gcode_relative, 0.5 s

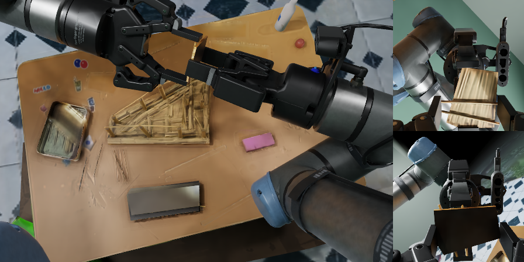R 576 -66 255, 52 85 0, 60 -37 -71, 64. L 578 -54 261, -52 -85 0, 60 -37 71, 57. Camera 344 -20 722, 28 -5 -96, -18 -98 0

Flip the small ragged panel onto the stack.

T1 G91 G1 X0.0 Y-0.4 Z0.0 A0.0 B0.0 C0.0 S54.6
T2 G91 G1 X0.0 Y0.0 Z0.0 A0.0 B0.0 C0.0 S70.3
